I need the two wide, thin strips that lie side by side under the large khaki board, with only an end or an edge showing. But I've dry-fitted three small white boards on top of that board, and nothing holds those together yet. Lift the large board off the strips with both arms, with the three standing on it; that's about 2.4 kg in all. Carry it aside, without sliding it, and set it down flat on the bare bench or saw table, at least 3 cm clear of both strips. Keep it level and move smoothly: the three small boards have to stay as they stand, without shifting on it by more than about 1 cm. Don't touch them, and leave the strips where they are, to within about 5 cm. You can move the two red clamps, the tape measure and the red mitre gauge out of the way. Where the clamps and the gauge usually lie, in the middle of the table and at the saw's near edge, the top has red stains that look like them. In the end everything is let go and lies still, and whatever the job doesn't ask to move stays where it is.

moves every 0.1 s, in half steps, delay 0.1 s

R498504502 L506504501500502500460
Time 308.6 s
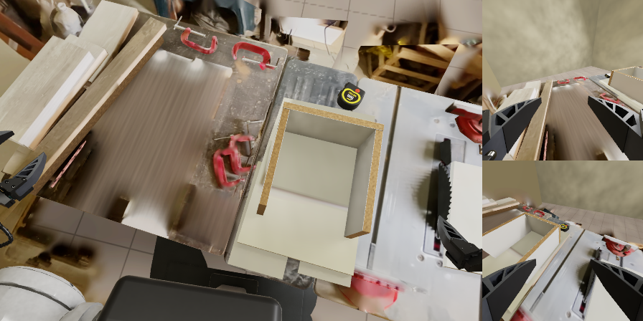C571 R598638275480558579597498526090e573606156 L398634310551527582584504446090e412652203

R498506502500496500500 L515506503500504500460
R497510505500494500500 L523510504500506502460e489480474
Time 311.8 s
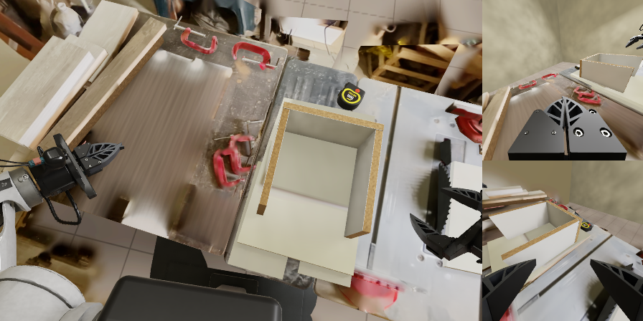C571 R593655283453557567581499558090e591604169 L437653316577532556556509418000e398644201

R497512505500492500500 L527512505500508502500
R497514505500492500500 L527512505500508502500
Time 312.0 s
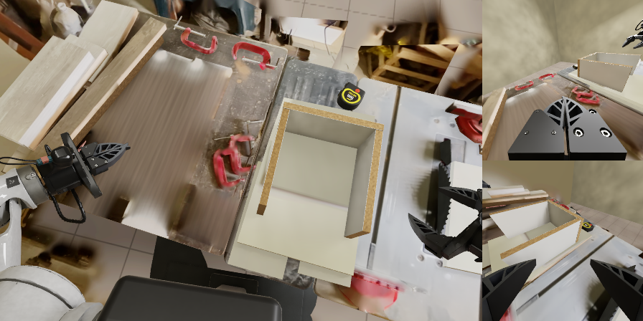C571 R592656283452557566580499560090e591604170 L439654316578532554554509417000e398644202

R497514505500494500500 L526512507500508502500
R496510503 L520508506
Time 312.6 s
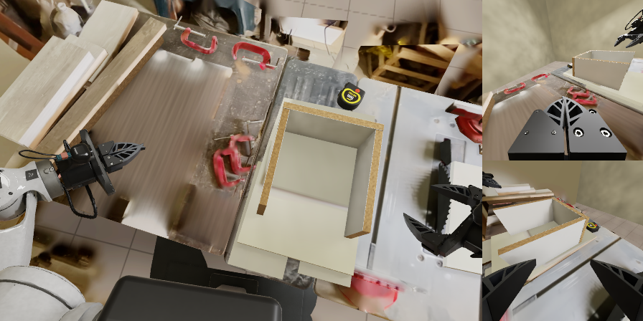C571 R591659285447557562576499565090e595604174 L447657317581534548547510412000e396645207

R497512505500494500500 L528512507500508502500
R497512505500492500500 L526512507500508502500
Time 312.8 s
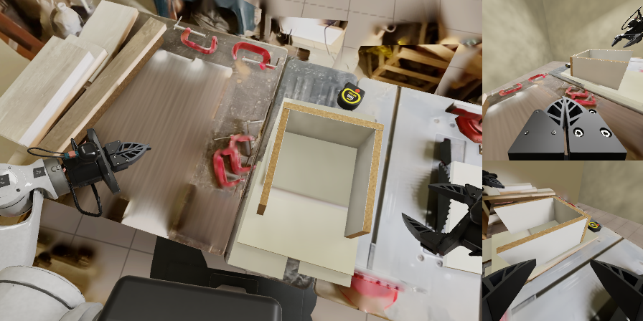C571 R591660285446557561575499566090e596604175 L449658317582534546545510411000e395645208

R497514505498492500500 L527512505500508502500
R497514507500492500500 L528512507500508502500
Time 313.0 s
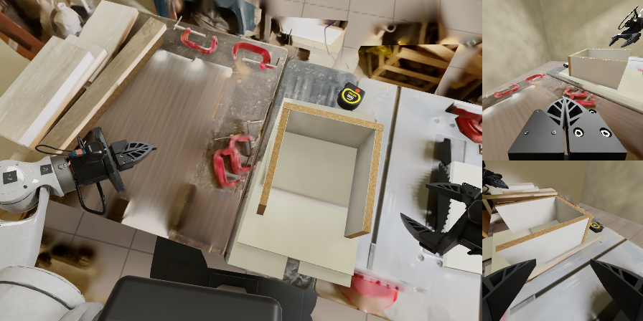C571 R591661286444557560573500568090e597604177 L452660318583534544543510410000e395645210

R498510502 L519508504
R498510502500496500500 L519508504502506502500
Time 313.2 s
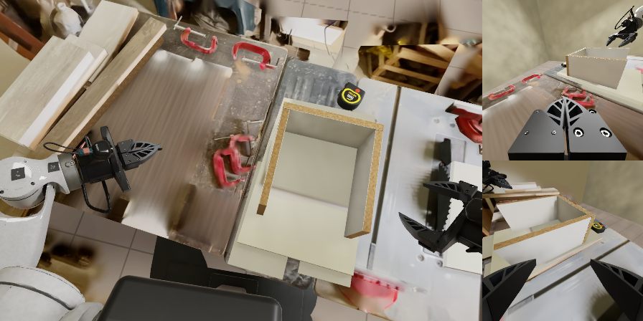C571 R590662286443557559571499570090e598604179 L454661318584535541541510409000e394646212

R497512505500494500500 L523510506502508502500
R497514505498492500500 L526512507500508502500
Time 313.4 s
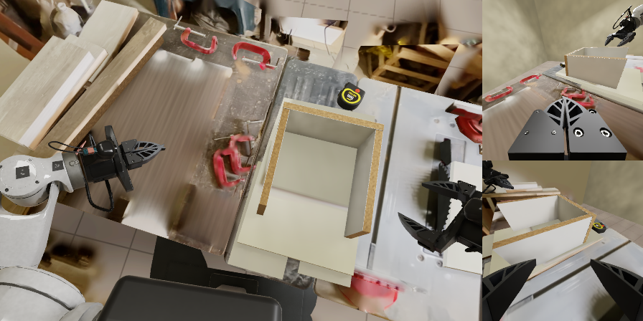C571 R590663287442557558570499571090e599604180 L456662318585535540539511408000e394646214

R497514505498492500500 L526512507500508502500
R497512505500492500500 L528512507500508502500
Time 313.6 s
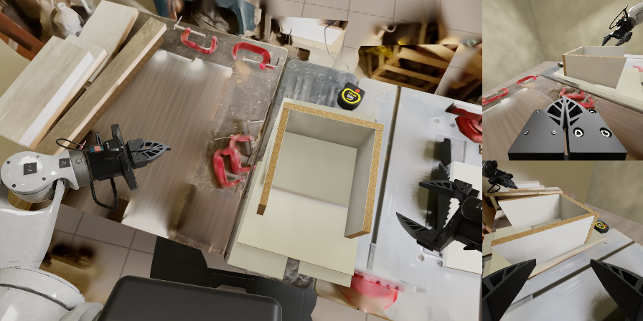C571 R590665287440557556568500574090e600603182 L460663319586536537535511407000e393647217

R495512505500494500500 L528512507500508502500
R497514505500494502500 L525510505500508502500
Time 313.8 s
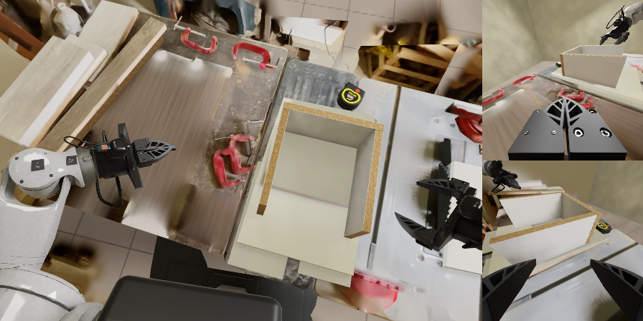C571 R589666288439557554566499575090e601603183 L462664319587536535533511406000e393647218

R497512507500494502500 L526510507500508502500
R498510502498494500500 L520508506
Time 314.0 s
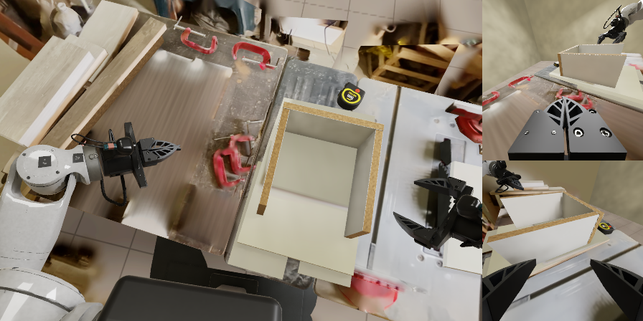C571 R589667288437557553564500577090e602603185 L465666320588537532530511405000e393648221

R496508503500494500500 L519508504502506502500
R497512505500494500500 L523510504500506502500
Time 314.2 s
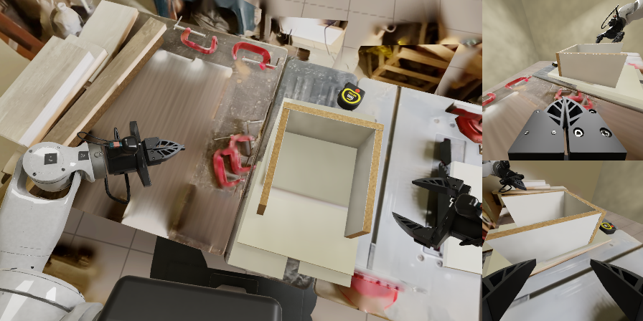C571 R589668289436557552563500578090e603603187 L466666320588537531529511405000e393648223

R497514505500494500500 L525512505500508502500
R497512507500494500500 L526512507500508502500
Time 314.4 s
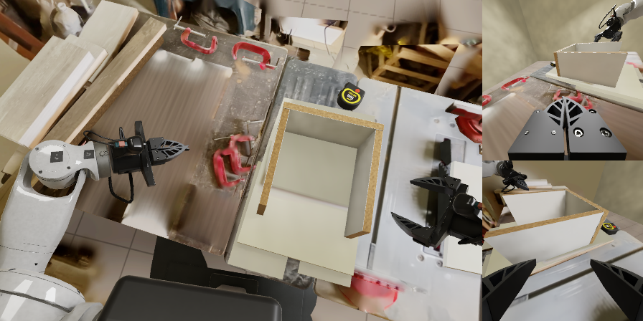C571 R588669289435557550561499580090e604602189 L470668320589537528526511404000e393649225

R497512507498492500500 L526512507500508502500
R497512505498492500500 L527512505500508502500
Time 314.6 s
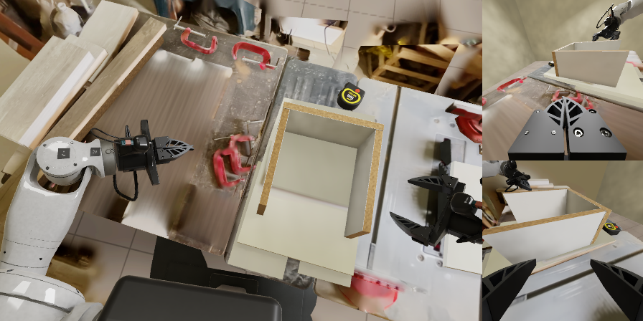C571 R588670290433557548559500581090e605602191 L472669321589538526523511403000e394650228

R497514505500494500500 L527512505500508502500
R497514505500494500500 L527510505500508500500
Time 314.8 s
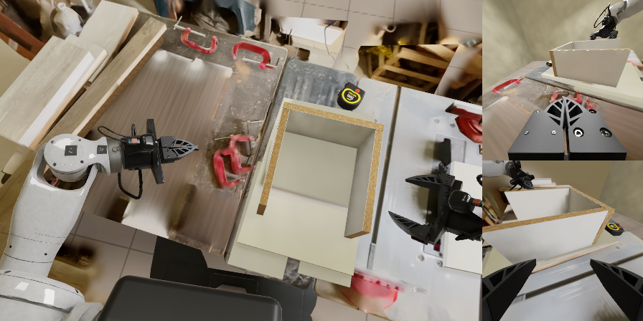C571 R588672290432557547556500583090e606601193 L475671321589538523520511403000e394650230

R499510504 L519506504500506500500
R499508504500494500500 L521508504500506502500
